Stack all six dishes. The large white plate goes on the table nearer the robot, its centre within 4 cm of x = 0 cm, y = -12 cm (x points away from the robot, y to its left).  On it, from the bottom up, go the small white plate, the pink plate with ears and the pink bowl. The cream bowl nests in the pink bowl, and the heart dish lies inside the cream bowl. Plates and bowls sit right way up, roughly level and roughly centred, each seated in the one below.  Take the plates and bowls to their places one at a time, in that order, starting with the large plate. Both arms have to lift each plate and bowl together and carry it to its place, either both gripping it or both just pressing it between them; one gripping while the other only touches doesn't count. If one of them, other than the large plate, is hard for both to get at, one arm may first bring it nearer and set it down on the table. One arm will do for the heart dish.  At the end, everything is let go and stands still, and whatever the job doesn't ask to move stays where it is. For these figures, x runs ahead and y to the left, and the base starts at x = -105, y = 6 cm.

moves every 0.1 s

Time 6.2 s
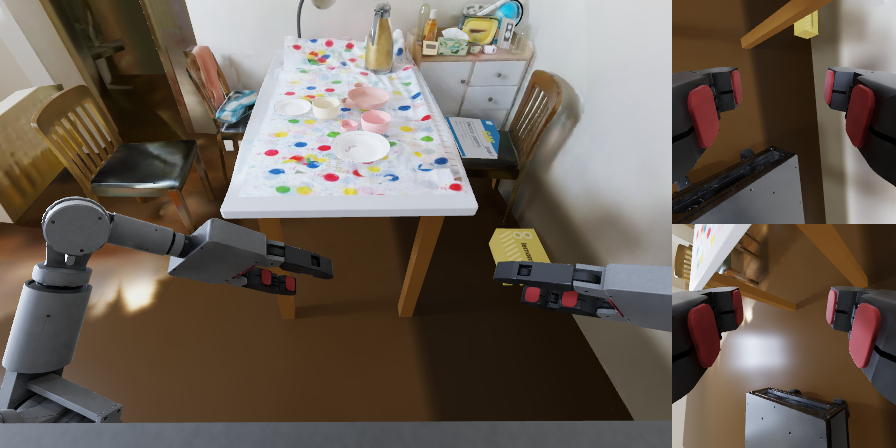C545 R596645346441560554570571497106e657609225 L483654358572566522569430484106e396621278 E500545

R492473475496498514500 L552466483492507489500
R494473475496498514500 L552465484492507489500
R494473475496498514500 L551465484493507488500e506486516
R493473475496499514500e493508498 L551466483493507488500e502486515
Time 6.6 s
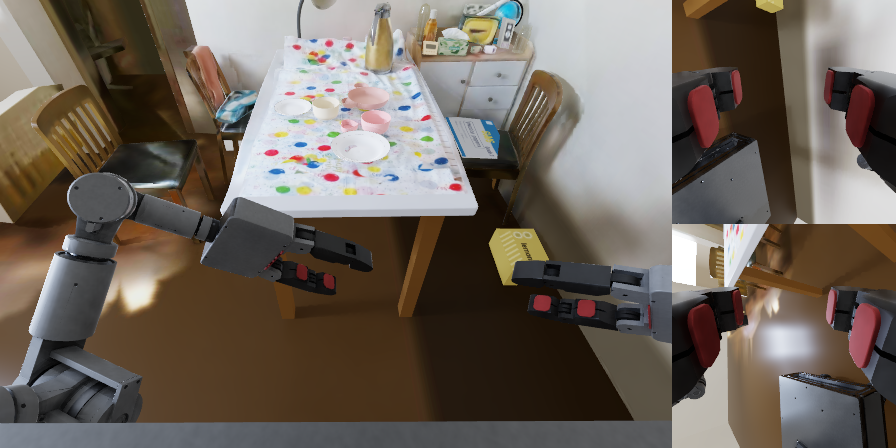C545 R594634335428550549554584494106e657608222 L506640351584554507554417486106e402615285 E500545

R494474475496499513500e490512500 L552464483492507488500
R493474476496498514500 L552466482492507488500
R493472476496498514500 L552466483492507488500
R495474477497499512500 L548468485493506490500e506483515
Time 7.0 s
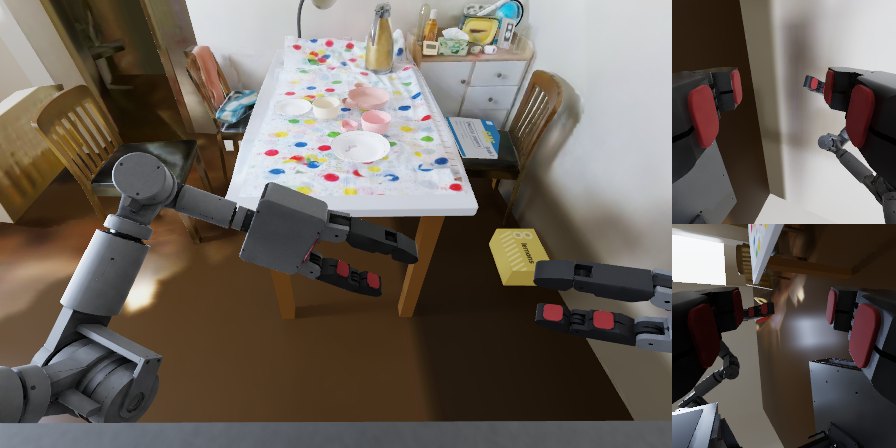C545 R592623325419537545537592490106e655611221 L528626343592539492538408492106e409609291 E500545

R495477479497499512500e490511500 L544471486494505491500e501483515
R497484485498499509500e489512506 L531479488495504493500
R497490490499499505500 L518486495497503495500
R498495496 L509493497
